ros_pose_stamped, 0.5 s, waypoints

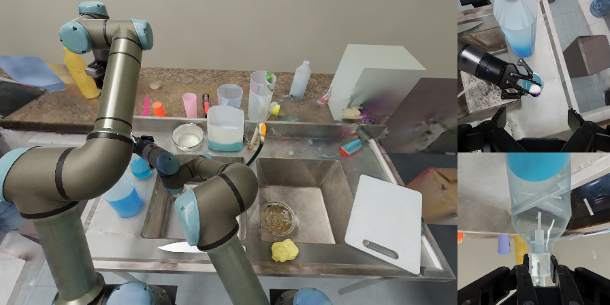R 606 437 203, 61 74 -28, -75 65 12, 31. L 634 427 394, -14 4 -99, 26 97 1, 87. Camera -57 2 951, 63 0 -77, 3 -100 3
right_pose: {position: {x: 0.6062, y: 0.4373, z: 0.2027}, orientation: {x: -0.296, y: 0.744, z: 0.292, w: 0.523}}
right_gripper: {position: 0.0308}
left_pose: {position: {x: 0.6338, y: 0.4270, z: 0.3937}, orientation: {x: -0.132, y: -0.989, z: -0.013, w: 0.070}}
left_gripper: {position: 0.0872}

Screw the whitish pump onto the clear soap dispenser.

right_pose: {position: {x: 0.6056, y: 0.4371, z: 0.1943}, orientation: {x: -0.296, y: 0.744, z: 0.292, w: 0.523}}
right_gripper: {position: 0.0002}
left_pose: {position: {x: 0.6338, y: 0.4271, z: 0.3938}, orientation: {x: -0.131, y: -0.989, z: -0.013, w: 0.071}}
left_gripper: {position: 0.0876}
